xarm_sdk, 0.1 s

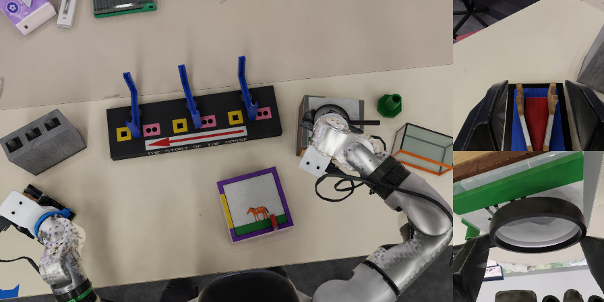R 353 -223 109, 45 -28 -85, 53 85 0, 75. L 264 405 69, 53 69 -49, 79 -61 -2, 47. Camera 70 17 958, 28 -3 -96, -11 -99 0
right.set_servo_cartesian([352.9, -223.0, 108.8, 179.9, 32.1, 148.2])
right.set_gripper_position(790)
left.set_servo_cartesian([264.2, 405.4, 69.2, -178.1, -60.9, 50.4])
left.set_gripper_position(495)

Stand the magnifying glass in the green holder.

right.set_servo_cartesian([358.5, -232.7, 131.3, 173.6, 31.7, 140.6])
right.set_gripper_position(368)
left.set_servo_cartesian([272.3, 380.7, 76.8, -178.1, -60.9, 43.7])
left.set_gripper_position(502)
